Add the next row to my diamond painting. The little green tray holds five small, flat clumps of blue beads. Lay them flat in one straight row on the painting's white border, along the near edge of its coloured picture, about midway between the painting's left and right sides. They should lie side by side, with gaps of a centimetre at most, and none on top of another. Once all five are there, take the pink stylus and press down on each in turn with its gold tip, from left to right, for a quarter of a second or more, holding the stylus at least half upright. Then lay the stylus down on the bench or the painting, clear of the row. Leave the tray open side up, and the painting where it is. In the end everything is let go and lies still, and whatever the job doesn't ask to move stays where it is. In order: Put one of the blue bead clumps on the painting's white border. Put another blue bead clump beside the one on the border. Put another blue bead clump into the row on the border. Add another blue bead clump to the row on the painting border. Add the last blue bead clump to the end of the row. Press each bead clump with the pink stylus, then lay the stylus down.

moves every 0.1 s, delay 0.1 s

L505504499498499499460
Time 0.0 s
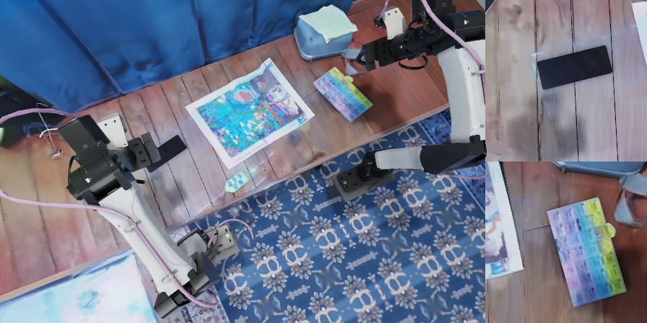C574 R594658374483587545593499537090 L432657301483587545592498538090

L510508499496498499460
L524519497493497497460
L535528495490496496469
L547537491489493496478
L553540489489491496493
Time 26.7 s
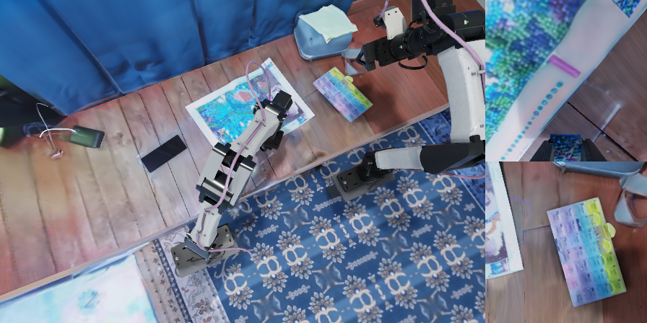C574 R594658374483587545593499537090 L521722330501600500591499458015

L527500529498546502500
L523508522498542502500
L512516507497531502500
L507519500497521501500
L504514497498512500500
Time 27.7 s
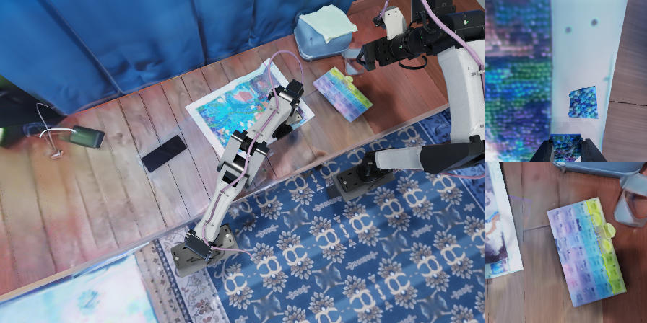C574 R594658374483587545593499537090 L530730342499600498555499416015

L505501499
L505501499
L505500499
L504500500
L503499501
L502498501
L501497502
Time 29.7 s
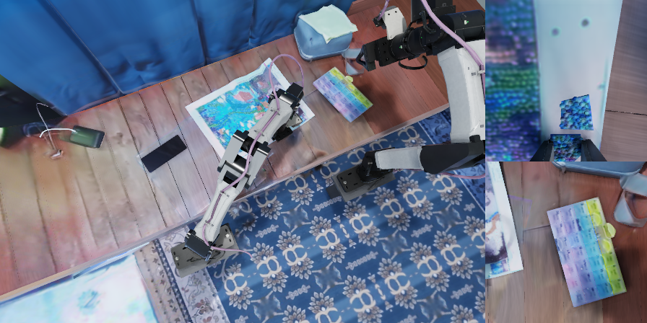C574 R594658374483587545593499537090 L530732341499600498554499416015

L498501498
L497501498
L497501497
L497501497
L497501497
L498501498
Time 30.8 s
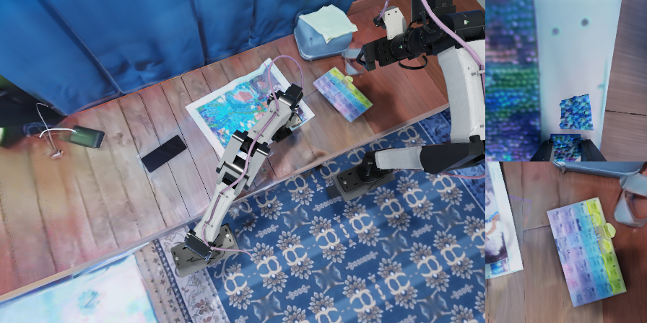C574 R594658374483587545593499537090 L530732341500600500554500416015

L499500498
L499500498
L499500498
L499500498
L499500498
L499500499
hold
L499499498
L499499498499500500514
L499499499499500500510
L499499499499500500505
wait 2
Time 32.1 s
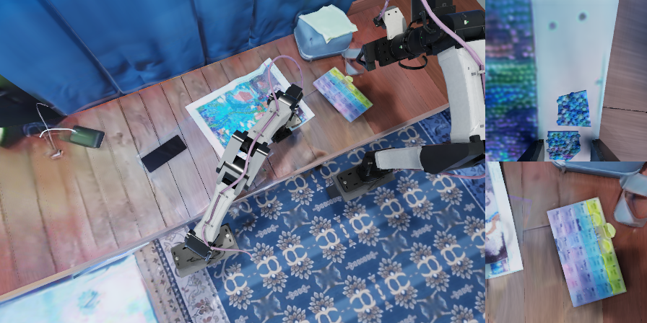C574 R594658374483587545593499537090 L530732340499600499554499416025

hold
hold
L501499501
L502500502
L502497503
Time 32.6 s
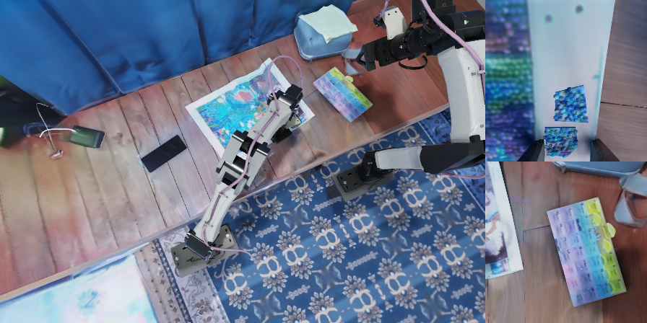C574 R594658374483587545593499537090 L530732340499600498554499416025

L502494503
L502487504
L503481505
L501473503503496499500
L497468498503492499500
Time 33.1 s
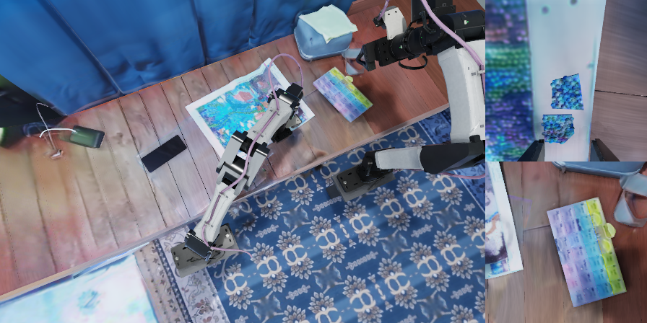C574 R594658374483587545593499537090 L529730339498600496554498416025

L488469487503482499494
L480468480505473498494
L473474473506464498500
L473481476508458497500
L473488480509453497500
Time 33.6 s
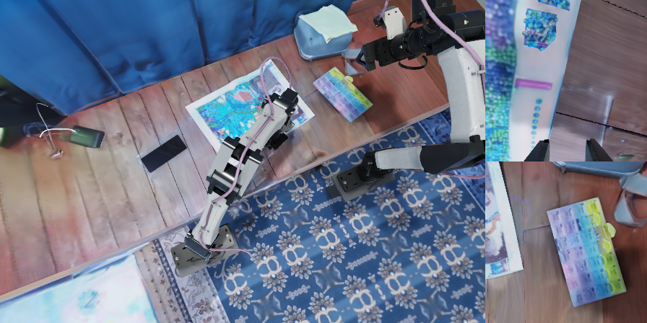C574 R594658374483587545593499537090 L521723327495600491573498432019

L474492481509450497500
L475493482510447498500
L475493481510446498500
L474493481510446498500
L473493480509446498500
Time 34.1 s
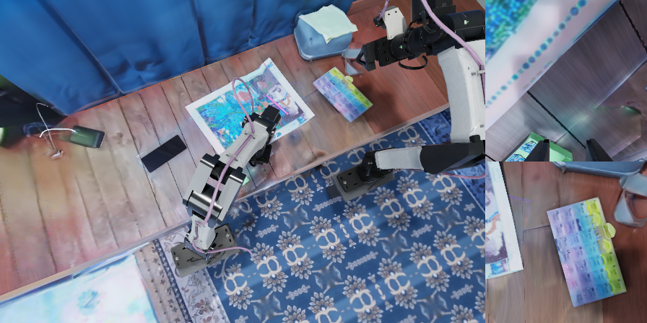C574 R594658374483587545593499537090 L508722312496600492599502484019

L473494480509448498500
L473495480508451499500
L477501483508456499500
L480507487507460499500
L488514496507471499500
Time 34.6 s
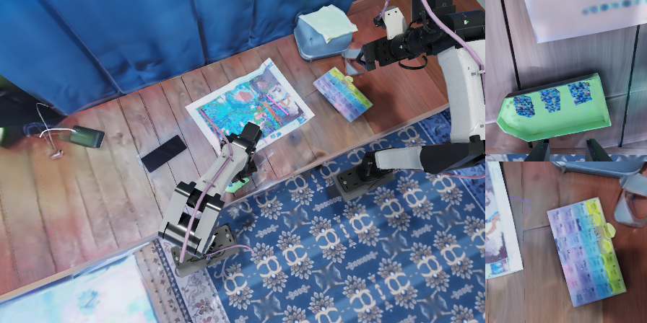C574 R594658374483587545593499537090 L497721299499600493591504541019

L494517504507481499500
L499514511508489499500
L501511513507493499500
L500507512506496499500
L499506510505497500500
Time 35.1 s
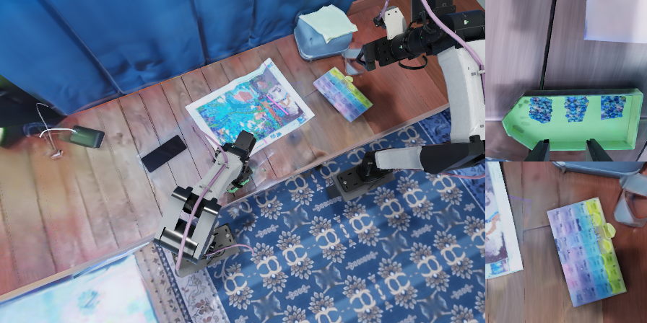C574 R594658374483587545593499537090 L495726296500600496581503558019

L498505507504498500500
L498504506503498501500
L498504506503498501500
L498503506503498501500
L498503505503499501500
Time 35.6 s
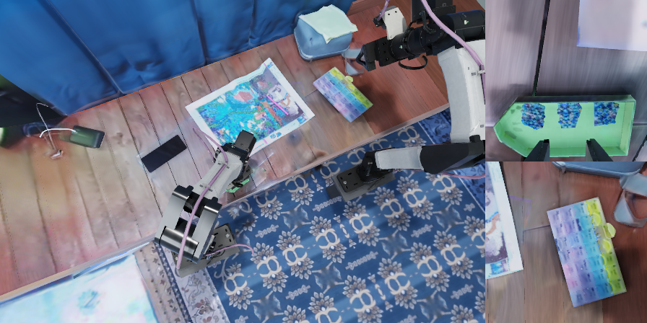C574 R594658374483587545593499537090 L495727297501600497580501559019

L497502504
L497501503
L498500502
hold
hold
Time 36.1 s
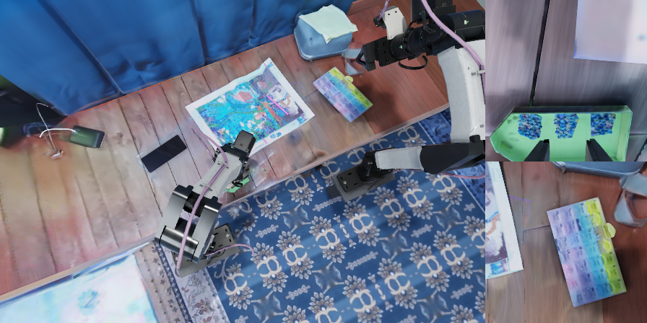C574 R594658374483587545593499537090 L495727299500600500580500560019

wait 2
L500503499500503500500
L500506499499505500500
L500509499500507500500
L501510500500508499500
L501510500500509499500
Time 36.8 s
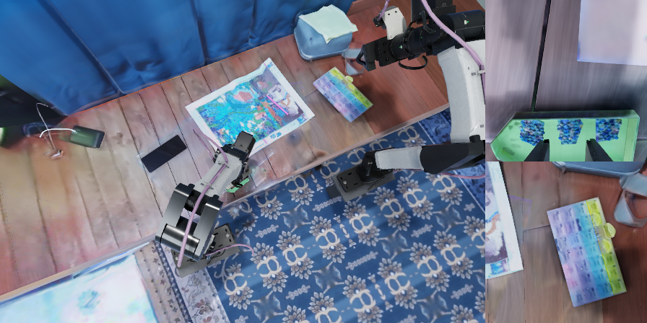C574 R594658374483587545593499537090 L494729298499600499581501559019

L501508502501508499500
L502505503501506499500
L502502502501504499500
L502501502501503499500
hold
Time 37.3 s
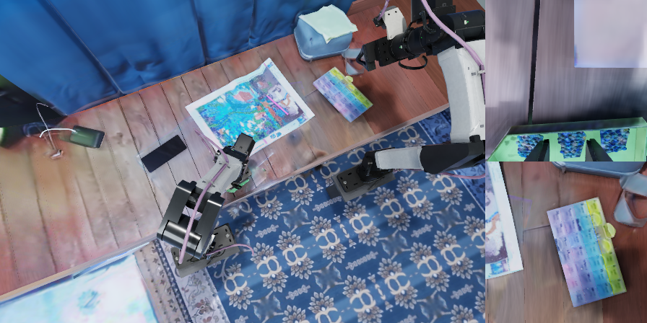C574 R594658374483587545593499537090 L494731298499600499584501553019

hold
L501502501
L501505501
L501504500
L501503500
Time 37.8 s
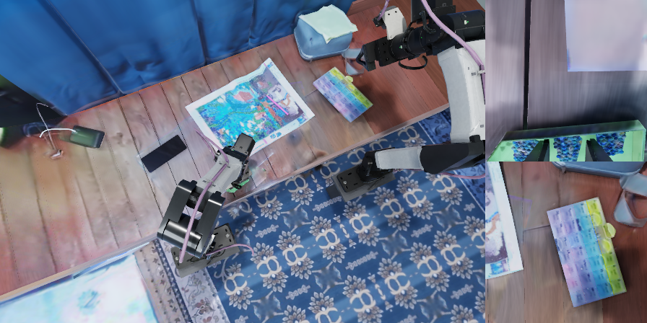C574 R594658374483587545593499537090 L494732298500600500586500552019

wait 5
L500502499
L500502499
L500501498
L500501498
L500501498499500500490
L500501498499500500490
L500501498499500500495
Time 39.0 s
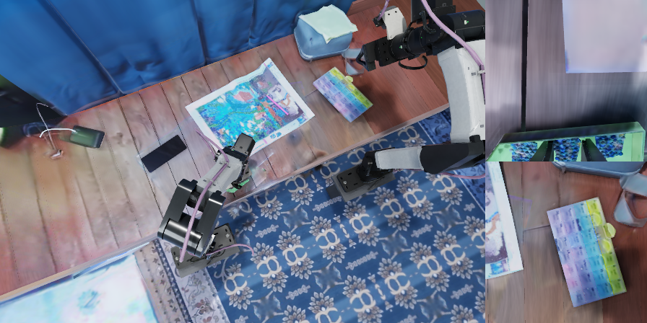C574 R594658374483587545593499537090 L494732299500600500586500552014

L500501498
L500501498
L500501498
L500498498
L500495498
L500487499
L500479499
L502466501499507500500
L505455506500513499500
L516457520502523499500
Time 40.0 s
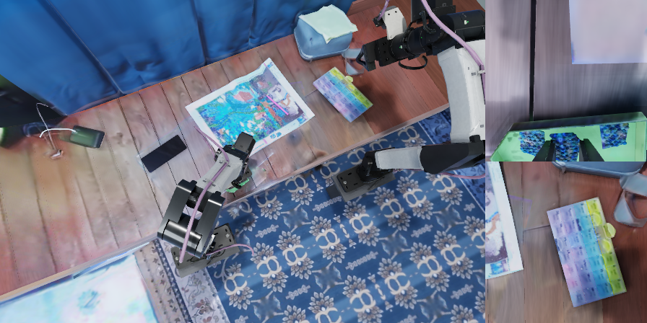C574 R594658374483587545593499537090 L494729298499600498587502549013

L524465527501531499500
L530479532500540500500
L533490533498546501500
L533493534498550501500
L534491536499553501500
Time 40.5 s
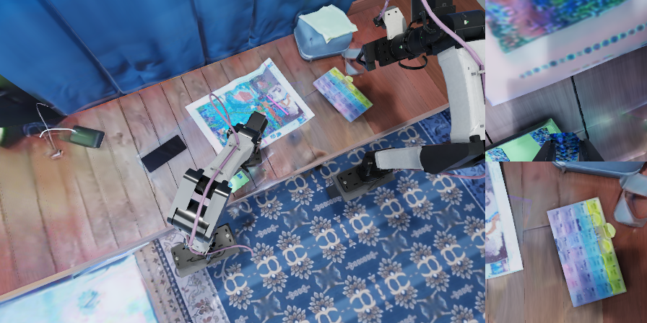C574 R594658374483587545593499537090 L504722312500600500599500512013

L535490537500554500500
L536490536500555500500
L535491535499553501500
L535491534499552501500
L529498527498547501500
